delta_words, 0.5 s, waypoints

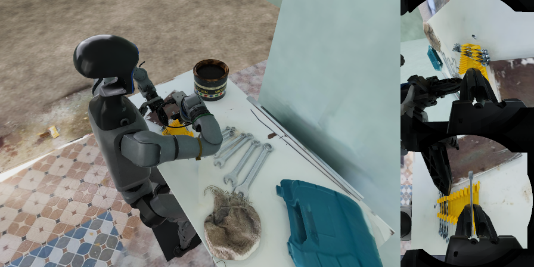R -76 736 648, -33 87 38, 84 8 54, 5. L -135 745 650, 49 57 -66, -23 81 54, 0. Camera 783, 0 78 62, 100 0 0

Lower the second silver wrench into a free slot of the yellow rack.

R down 4 near 1 tipnear 5 cw 1 tipleft 8 close 5 L right 7 down 4 away 1 tipaway 0
